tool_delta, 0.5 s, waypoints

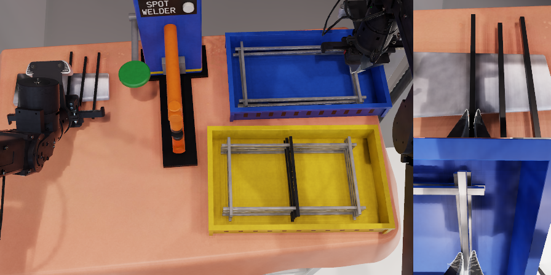R 296 827 524, -1 100 -1, 100 1 4, 5. L -265 848 458, -2 70 71, 100 -2 4, 5. Camera 868, 0 91 41, 100 -1 0

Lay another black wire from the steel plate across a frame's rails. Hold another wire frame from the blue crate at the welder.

R500500501499500500515 L497500500500499501495
